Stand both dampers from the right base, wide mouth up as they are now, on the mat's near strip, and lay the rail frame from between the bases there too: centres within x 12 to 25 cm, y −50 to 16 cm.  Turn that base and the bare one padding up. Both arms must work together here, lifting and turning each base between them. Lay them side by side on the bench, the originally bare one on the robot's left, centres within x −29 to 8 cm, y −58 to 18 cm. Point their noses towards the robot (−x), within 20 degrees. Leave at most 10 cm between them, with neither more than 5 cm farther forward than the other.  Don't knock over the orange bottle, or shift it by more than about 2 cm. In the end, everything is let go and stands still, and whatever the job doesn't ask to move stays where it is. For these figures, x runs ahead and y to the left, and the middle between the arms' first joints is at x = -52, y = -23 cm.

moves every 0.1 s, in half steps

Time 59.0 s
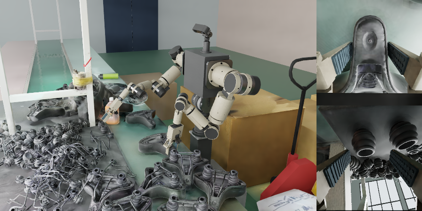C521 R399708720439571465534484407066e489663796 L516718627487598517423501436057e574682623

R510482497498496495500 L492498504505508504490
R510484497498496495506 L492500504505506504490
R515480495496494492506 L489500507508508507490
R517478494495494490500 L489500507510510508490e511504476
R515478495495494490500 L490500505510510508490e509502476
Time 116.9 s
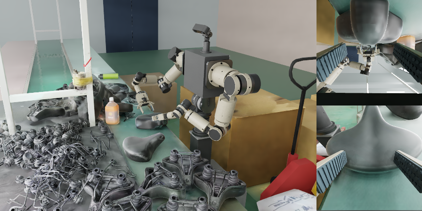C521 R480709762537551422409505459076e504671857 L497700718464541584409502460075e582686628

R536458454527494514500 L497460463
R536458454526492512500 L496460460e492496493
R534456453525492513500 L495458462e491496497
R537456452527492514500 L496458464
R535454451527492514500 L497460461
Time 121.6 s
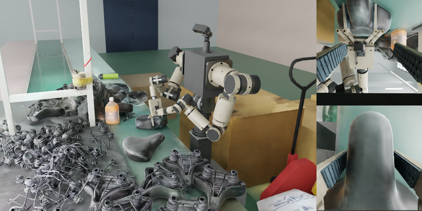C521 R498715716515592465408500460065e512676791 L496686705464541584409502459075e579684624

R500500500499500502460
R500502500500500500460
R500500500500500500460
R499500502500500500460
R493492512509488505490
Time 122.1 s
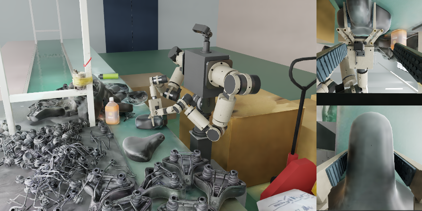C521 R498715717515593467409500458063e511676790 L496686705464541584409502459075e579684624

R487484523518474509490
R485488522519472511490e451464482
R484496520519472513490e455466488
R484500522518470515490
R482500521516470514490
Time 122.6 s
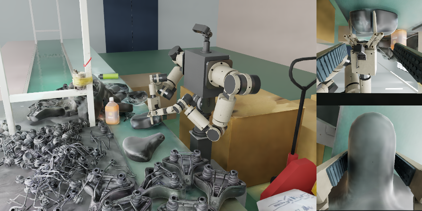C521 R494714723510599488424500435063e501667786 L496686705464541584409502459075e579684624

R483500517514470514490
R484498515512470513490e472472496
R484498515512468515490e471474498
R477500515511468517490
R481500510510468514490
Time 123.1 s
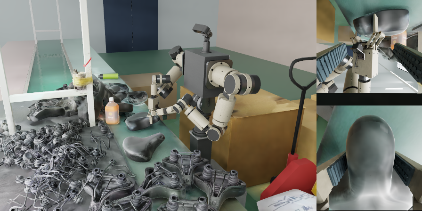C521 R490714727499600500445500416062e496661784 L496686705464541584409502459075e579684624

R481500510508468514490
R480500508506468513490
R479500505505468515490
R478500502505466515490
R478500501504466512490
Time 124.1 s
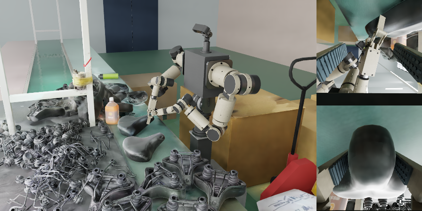C521 R478714727476597498509500400060e489657788 L496686705464541584409502459075e579684624

R477500487499466504490
R483500494501480503490e504508506
R486504491501482503490e510512502
R487508483498474499490
R485506488500478500490
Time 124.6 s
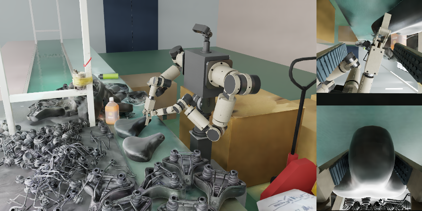C521 R473714723475596490534500406060e487657791 L496686705464541584409502459075e579684624

R493502495499492502516
R500500500500500500516e506508500
R500500500500500500514
hold
hold
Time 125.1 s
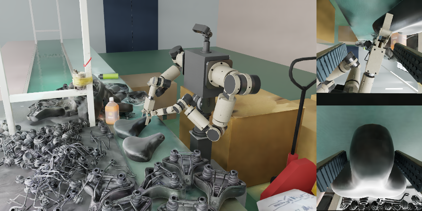C521 R472714723475596490538500407075e487657791 L496686705464541584409502459075e579684624

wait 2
R508462503
R512422507
R506406500
R500400496e497466461
R498442495e505484474
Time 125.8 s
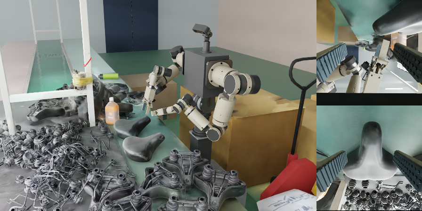C521 R473694724475596490538500407075e486651786 L496686705464541584409502459075e579684624

R504490495
R500500500
hold
hold
hold
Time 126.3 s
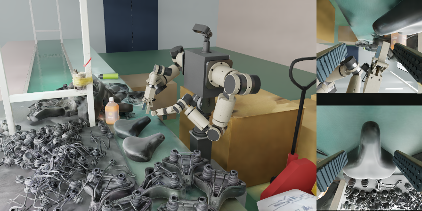C521 R474694724475596490538500407075e486651785 L496686705464541584409502459075e579684624

hold
hold
hold
hold
hold
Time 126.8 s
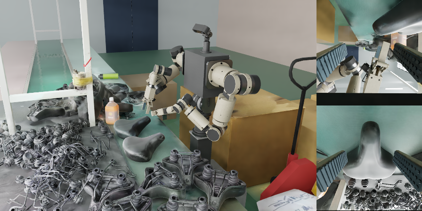C521 R474694724475596490538500407075e486651785 L496686705464541584409502459075e579684624

hold
hold
hold
hold
hold
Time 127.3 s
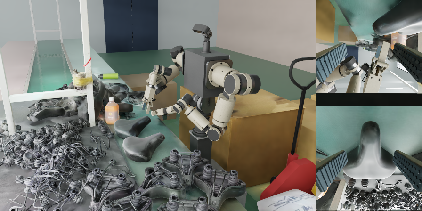C521 R474694724475596490538500407075e486651785 L496686705464541584409502459075e579684624

done
